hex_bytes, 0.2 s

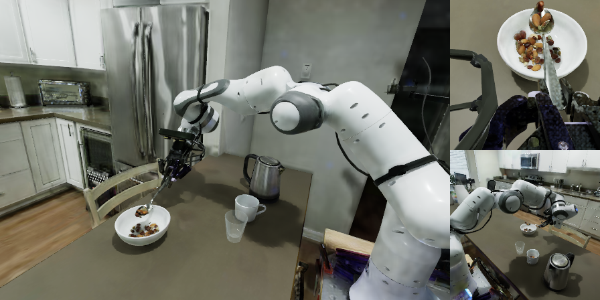R -177 395 695, -22 66 -72, -95 1 30, 19. Camera 530, 3 34 94, 100 -8 0

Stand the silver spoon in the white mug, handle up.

800800800800800800FFF
